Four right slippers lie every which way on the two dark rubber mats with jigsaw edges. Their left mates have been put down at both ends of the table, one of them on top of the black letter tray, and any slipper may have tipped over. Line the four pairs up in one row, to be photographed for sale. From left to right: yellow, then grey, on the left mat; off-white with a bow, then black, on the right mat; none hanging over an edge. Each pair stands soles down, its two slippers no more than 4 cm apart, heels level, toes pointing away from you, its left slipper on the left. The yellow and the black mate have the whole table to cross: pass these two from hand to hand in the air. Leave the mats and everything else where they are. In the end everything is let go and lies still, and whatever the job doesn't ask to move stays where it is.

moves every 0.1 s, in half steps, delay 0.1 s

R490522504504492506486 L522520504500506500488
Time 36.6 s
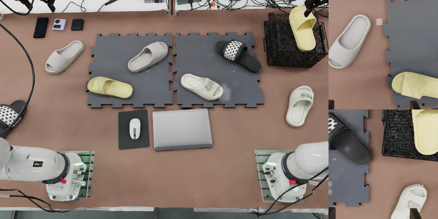C571 R648659397501600492600499500088e642591283 L380654405497600497599502490088e380593288

R478544506506484512486 L544540509502510502488
R474554507508482516487 L554548511502514502489
R468566505510478520485 L564558513504516504488
R466568503512476522485 L566560513504518504488
R466572503512472524486 L566562515506518506488
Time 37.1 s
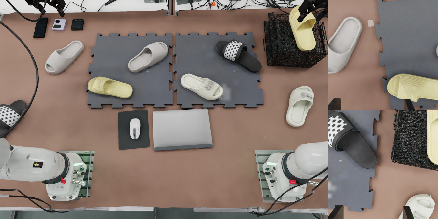C571 R644667399495600495599506509066e642591283 L388661406498600497599502484070e381594288

R476550498510480520500 L544544511504514506500
R476550498510480520486 L544544511504514506488
R474552501512478522486 L548546513506516506488
R468560505514474524487 L556554517506518506488
R478548504512482518500 L544542513506514506500
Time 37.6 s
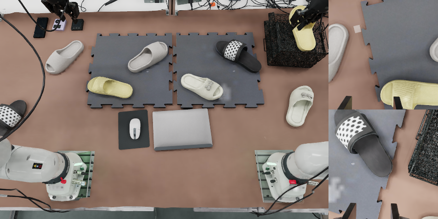C571 R638679400482598498596518523045e642591283 L399671408496600499597503476053e383594290

R478552506512480518500 L548544513504516506500
R474556507512478520500 L550546515506516506500
R470566511514474524500 L560554517506518506500
R480552510510482518500 L546542513504514506500
R480556512510482518500 L548546515504516506500
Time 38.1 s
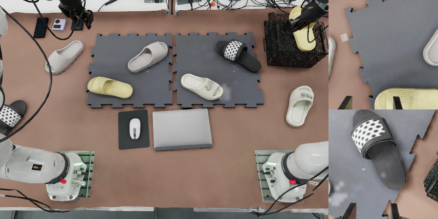C571 R633690400471596501589527537045e643592285 L410681410495600501594505467052e386596293

R476558514512480520500 L552546517506516506500
R470566515514476522500 L560552519506518506500
R480550512510482518500 L546540515506514506500
R480554512510480518500 L550544515506514506500
R476556514512478520500 L554546517506516506500
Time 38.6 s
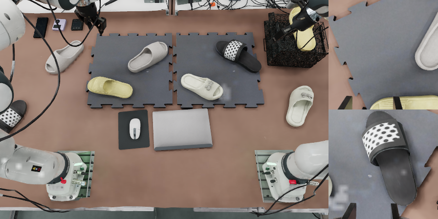C571 R628701402460592500580534549045e643594291 L421690411493600503591508459052e389598297

R472566515514476522500 L562552519506516506500
R480552514512482518500 L550540515506514504500
R478556514512482518500 L552544517506514504500
R472558515512480520500 L556544521506514504500
R468564517514476524500 L564550523506516506500
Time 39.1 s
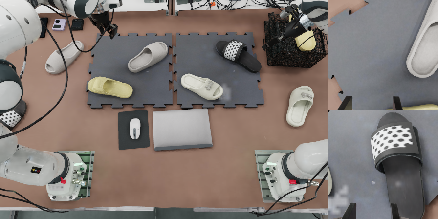C571 R623713403450587499568540561045e644597298 L431699413492600506586510451052e392601301

R476548520512482518500 L552538521506512504500
R476552524512482518500 L558540523506512504500
R471552525514480520500 L559542527506514504500
R463560527516476524500 L569548529506516506500
R472546523512482520500 L555536527506512504500
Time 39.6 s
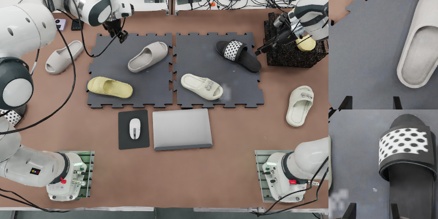C571 R618724403441581496554543572045e646602307 L441708414491599508581512443052e396605306

R472542521510484518500 L559540527506512504500
R468536519510486518500 L561544529506512504500
R460534515510484520500 L569550531508514504500
R468522513508488516500 L557538527506510504500
R480510512506492512500 L559544527506512504500
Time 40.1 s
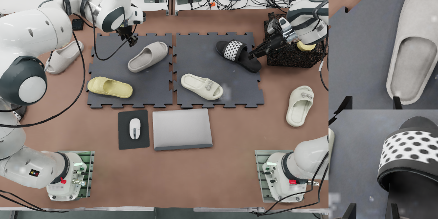C571 R613734404435576493543544579045e648608315 L452718416490599510575514436052e401610311

R490498512504496510500 L559544529506512504500
R494488512504498508500 L559544531508512502500
R496484510504500508500 L555540529508512502500
R494486508502500508500 L541538527506510502500
R496490506502500506500 L530532525506508502500
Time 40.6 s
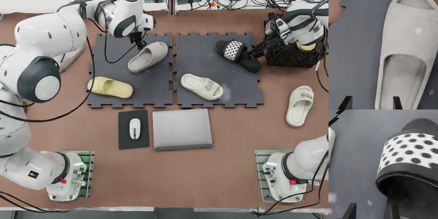C571 R611735405433574493540544580045e648610317 L461727418490599512570516430052e406617316

R498494502 L522526524506506502500
L518522522506506502500
L516516520504506502500
L516514520504506502500
L516512520504506502500
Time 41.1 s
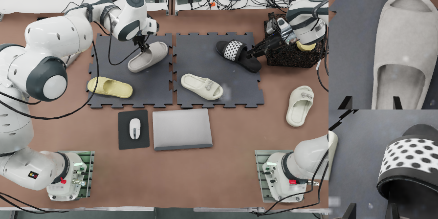C571 R611734406432573493539544581045e649610317 L464733419490599513568517429052e408621318

L516514520506506502500
L516512518506506502500
L512508516504506502500
L510502516504504502500
L508498516504504502500
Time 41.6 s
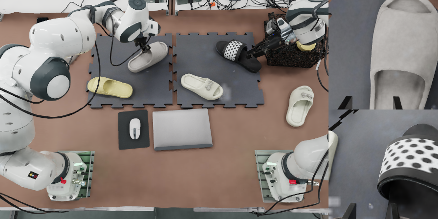C571 R611734406432573493539544581045e649610317 L465735420490599514567517428052e409623319

L506496516504504502500
L506496514504504502500
L506496514504504502500
L506496512
L504498508
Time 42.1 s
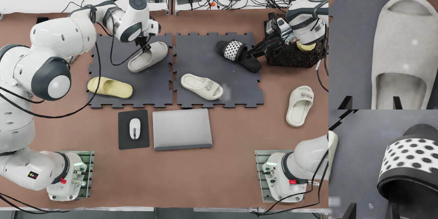C571 R611734405432573493539544581045e649610317 L466735421490598515567518428052e409623320

L502500504
hold
hold
hold
hold
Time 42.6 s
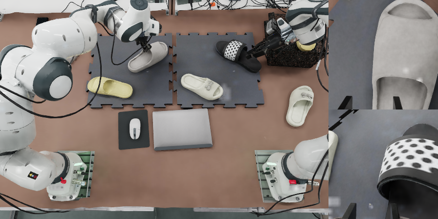C571 R611734405432573493539544581045e649610317 L466735422489598516566519427052e410624320

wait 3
L498502504
L498504512500502500500
L496524514
L496544516
L496564516
L496578516
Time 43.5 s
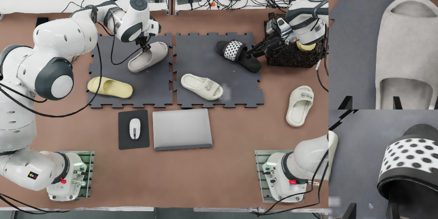C571 R611734405432573493539544581045e649610317 L465738423489598516565519426052e410626321

L498574516
L500564516
L502538514
L502516510
L512498508502500498488
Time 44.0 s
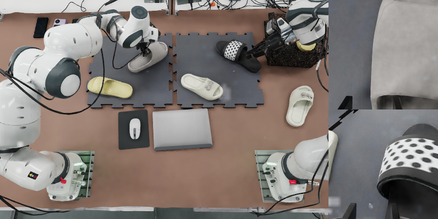C571 R611734405432573493539544581045e649610317 L464750424489598515565519426052e411632324

L520490504502500498488
L518490502502500500489
L514492498
L506496498500498500460
L500498498500496500460
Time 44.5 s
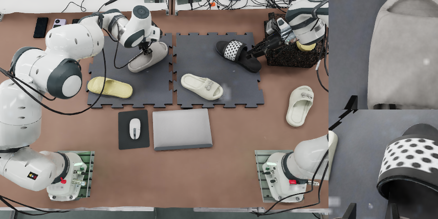C571 R611734406432573493539544581045e649610317 L467749425490598517564519426039e412633324

L496500498498496500461
L496500498498496500477
L496500498498496500490
L494502498498496500492
L494502498498496500493
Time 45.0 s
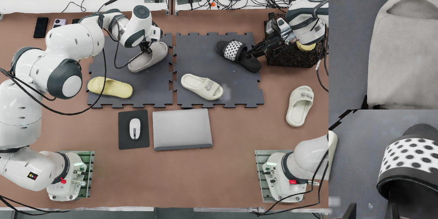C571 R611734406432573493539544581045e649610317 L467748425490598517564519426008e412633324

L494502496498496500493
L494502498
L496502498
L496502498
L498502498
L498492498
L500482498
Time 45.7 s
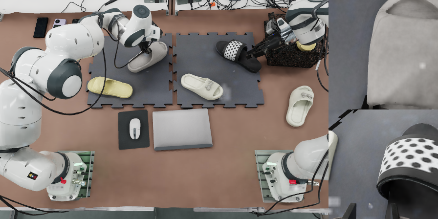C571 R611734406432573493539544581045e649610317 L467748425489598516565519426007e412633324

L500452498
L502424498
L504398496
L506380492
L508402488
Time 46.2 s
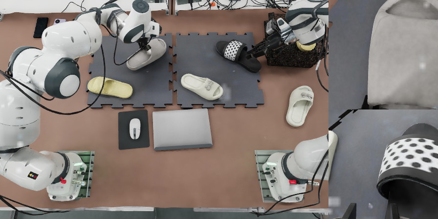C571 R611734406432573493539544581045e649610317 L466741427488598516566520428007e411631324

L508434484
L510464482498506498493
L510486482498506496493
L510490482498506496493
L510490484498506496494
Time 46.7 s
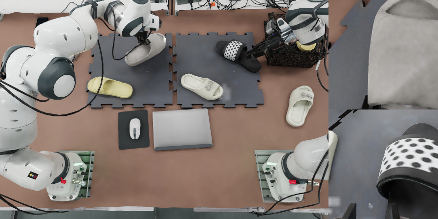C571 R611734406432573493539544581045e649610317 L465732427487598516567521428007e410627322

L510488486498506496494
L506486490
L502488494
L500490498
hold
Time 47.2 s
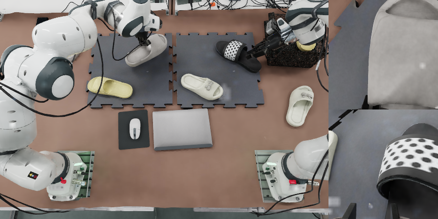C571 R611734406432573493539544581045e649610317 L467731425489598515565519426007e410626321

hold
L500504504
L498506504
L500504504
L500502504
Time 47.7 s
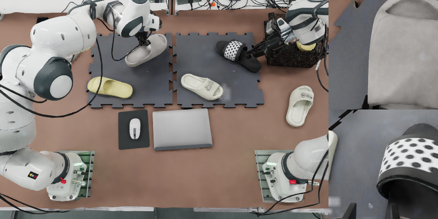C571 R611734406432573493539544581045e649610317 L467731424490598516565519426007e410625320

L500502504
L502502504
L502502504
L502502504
L510502492500488500494
L516500480500476498494
L525498466500460498494
L531496455500450498494
L531492445500444500494
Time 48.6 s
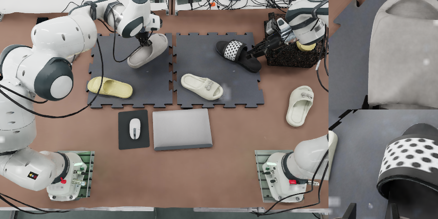C571 R611734406432573493539544581045e649610317 L469731423491599514573516433007e410625320

L527488441498442502494
L523480438498442502494
L519474440498442502494
L517472440498442502494
L517472440498440502494
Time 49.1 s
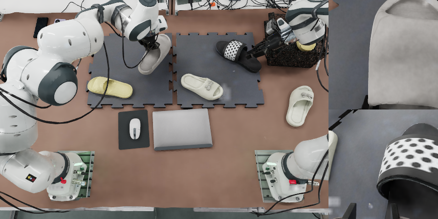C571 R611734406432573493539544581045e649610317 L476730414490599510591513461007e414624317

L517478440498440502494
L517482438498440502494
L509500448496444502494
L503516458496446502494
L493536470498460504494
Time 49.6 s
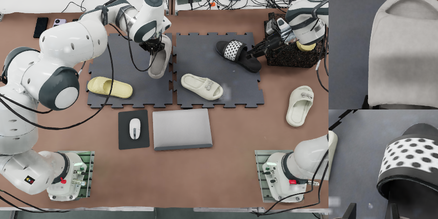C571 R611734406432573493539544581045e649610317 L482729406490599505599510493007e417622314

L488548480498472504494
L492554488500482504494
L500552496502488504494
L504546498502490502494
L506538500502492502494
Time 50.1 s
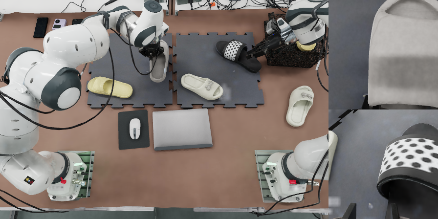C571 R611734405432573493539544581045e649610317 L480736403489599502599511505007e418623314

L506532500502492502494
L506528500502494504494
L506526500504494504494
L506526500504494502494
L506526502504494502494
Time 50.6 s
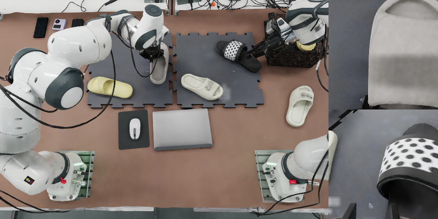C571 R611734405432573493539544581045e649610317 L480740403489599501599510505007e419625315

L504520500504492504494
L504514500502492504494
L504510500502494504494
L506508500504494504494
L506508500504494504494
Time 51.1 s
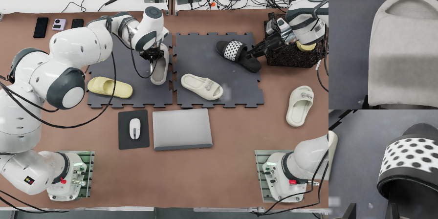C571 R611734405432573493539544581045e649610317 L480742403490599502599510505007e419626316

L506508500504494504494
L504508502502496504494
L502506504
L500502506
L498500508
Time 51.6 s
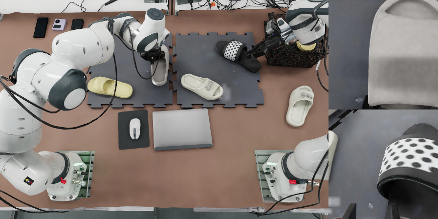C571 R611734405432573493539544581045e649610317 L481743402489599502599511508007e420627315

L498498508
L496498504
hold
hold
L498498498
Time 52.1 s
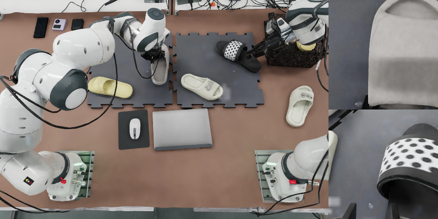C571 R611734405432573493539544581045e649610317 L481743403488599503599512508007e420627316

L498498496
hold
hold
hold
hold
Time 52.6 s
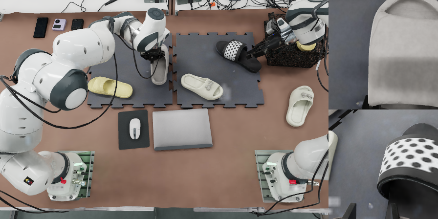C571 R611734405432573493539544581045e649610317 L481743403487599502599512508007e420628316

R496502506 L502508500
R492506512 L502516504500502498494
R480520510 L502522504
R466534509 L504526506500504498494
R454550505 L506524508
R446564503 L506520508
R450566503 L508512508
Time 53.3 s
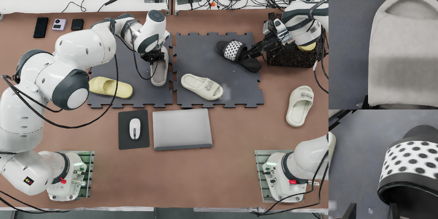C571 R607737406432573494540544581045e648611317 L480747403486599501599513508007e421629317

R456562505 L508508508502504496494
R472544507 L508504510502504494494
R484530510 L508502508502504494494
R496516520504498504488 L508504508502504494534
R501510528504498504488 L508504508502504496534
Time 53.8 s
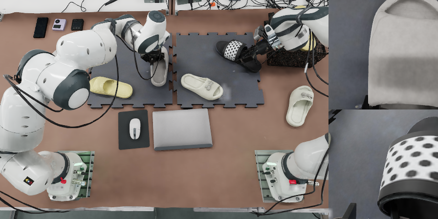C571 R601744404433574493540544580045e646614321 L480747403486599502599513507007e421630317

R503506528504498504488 L504504506500504496533
R505506526 L502504502500504498521
R506508520502498504467 L500504502500502498509
R504510518502498504467 L498504500
R502512516500496504469 L498504498
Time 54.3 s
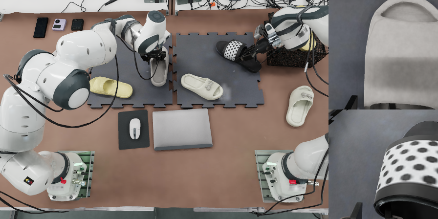C571 R601743406433574494541543580022e646614321 L481747404488599503599512507040e421630317

R502512514500496504486 L498502498
R500510514500496504490
R500510514500496504490
R500510512502496504490
R500510508
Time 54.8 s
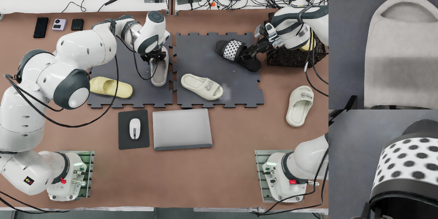C571 R601743407432573494540544580010e646615321 L481748404488599503599512506040e421630317

R500510506
R500510504
R500510504
R500510504 L502478496
R500510504 L504456496
R500510504 L506426494498500502500
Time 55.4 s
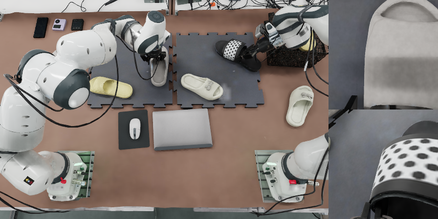C571 R601743407431572493539545580010e647616322 L481748404488599503599511506040e421630317

R500510504 L504400492496500506500
R500510504 L500414490494500508500
R500510504 L472428475490498518500
R500510504 L447448459483498530500
R500510504 L453468463485498528500
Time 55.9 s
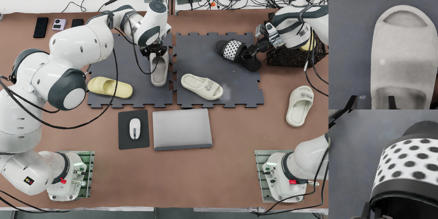C571 R601743407431572493539545580010e647616322 L481736403485599500599515506040e420627315

R500502504 L443480461487500532500
R500494504 L433486459487498536500
R500490504 L435490463489498534500
R500466504 L433492463489498536505
R500448500 L433492463489496538505
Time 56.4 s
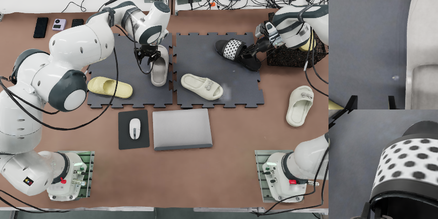C571 R601743408431572493539545581010e647616322 L470734395468594490595532504040e421626315

R500436494 L435494465491496538505
R498440486 L456496477495496528500
R500436478 L464496483497496526500
R501438474 L466494485500494524500
R503442472494500496490 L466492485500494524500
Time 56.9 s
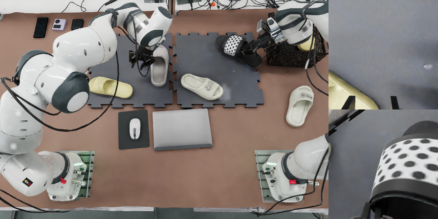C571 R601738411430571495538543582010e647615321 L460734388454587483589546500045e422627314

R503446472494502496490 L472490489502494522500
R505450470494502496490 L476490492502494520500
R505454470494502496490 L478490492502496520500
R505456468494500496490 L480490492502496520500
R507458468494500496490 L480490492504496518500
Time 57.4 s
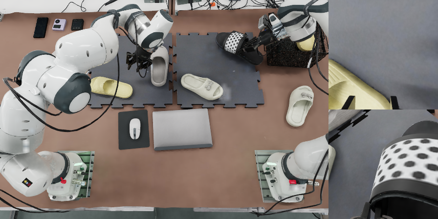C571 R601733412430571495538543582010e646613319 L455734385448583480585553499045e423628314

R507458468494500496490 L482490494504494518500
R507462468494502496490 L486490496504494516500
R505466470494502496490 L490490498504494514500
R505470468494502496490 L494490502506496512500
R505472468494500496490 L496490504506496510500
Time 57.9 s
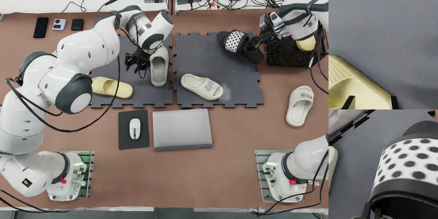C571 R601730412430571495537543582010e646612318 L453735384445581479583556499045e424629314

R505474468494500496490 L498488504506496510500
R505474468494502496490 L498488504506496510500
R505474472 L500490504506496508500
R504478478 L502494502504498506500
R502484486
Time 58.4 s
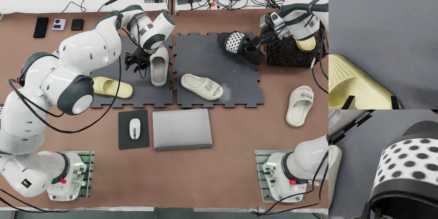C571 R601729409431572493538545581010e646610317 L453733384442579480581559501045e425629313

R502492494
L496502502
R500506506 L496502502
R500508508
R498506508
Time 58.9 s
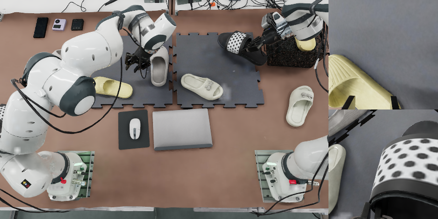C571 R602726407431572493539545581010e646607314 L453733385441578481580561502045e426630313

R498506510
R498506510
R498506508
R498506510
R498506510
R498504510
R498502508
R500500504
